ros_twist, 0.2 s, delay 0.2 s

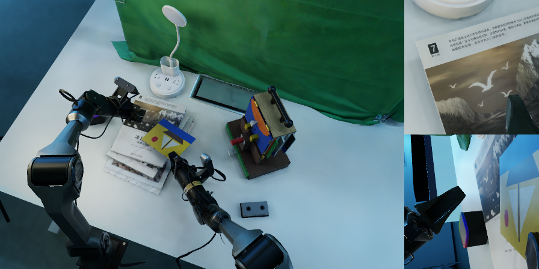R 332 192 81, 61 73 -29, -17 -24 -96, 5. L 437 359 103, 50 -31 -81, -32 -93 16, 21. Camera 31 -19 1020, 39 15 -91, 35 -94 0

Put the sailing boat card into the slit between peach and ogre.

right_twist: {linear: {x: -0.006, y: -0.012, z: 0.055}, angular: {x: -0.05, y: 0.01, z: -0.01}}
right_gripper: {position: 0.000}
left_twist: {linear: {x: 0.001, y: -0.002, z: 0.002}, angular: {x: 0.00, y: -0.01, z: -0.02}}
left_gripper: {position: 0.020}
